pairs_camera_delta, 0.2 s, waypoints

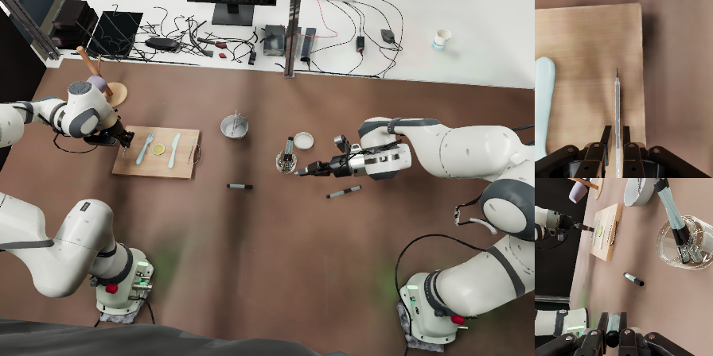R 127 -21 1118, -89 14 42, 45 20 87, 14. L -595 -142 1310, 0 43 90, -99 -10 5, 14. Camera 1168, 1 -43 -90

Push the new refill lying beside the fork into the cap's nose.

R: position x=+0 y=+0 z=+0 rotation rx=+0.6 ry=+0.2 rz=-0.3 grip=-14 | L: position x=+1 y=-1 z=+2 rotation rx=+0.1 ry=-0.5 rz=+0.3 grip=-1
